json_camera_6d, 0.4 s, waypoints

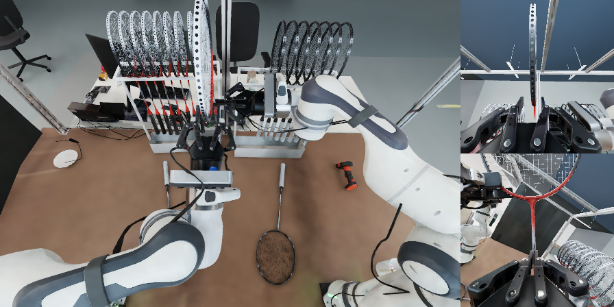R -45 -159 630, -100 -1 -2, 1 -100 2, 7. L -52 -101 477, 4 -100 2, 100 4 0, 44. Camera 1116, 3 -58 -81
{"right": {"position": [-0.045, -0.159, 0.630], "rotation": [0.016, -0.024, -1.000, 0.013, -1.000, 0.024], "gripper": 0.007}, "left": {"position": [-0.052, -0.101, 0.477], "rotation": [-0.003, -0.020, -1.000, 0.999, 0.037, -0.004], "gripper": 0.044}}

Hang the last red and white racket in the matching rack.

{"right": {"position": [-0.045, -0.159, 0.630], "rotation": [0.017, -0.024, -1.000, 0.014, -1.000, 0.024], "gripper": 0.000}, "left": {"position": [-0.047, -0.104, 0.476], "rotation": [0.014, -0.025, -1.000, 1.000, 0.014, 0.014], "gripper": 0.000}}
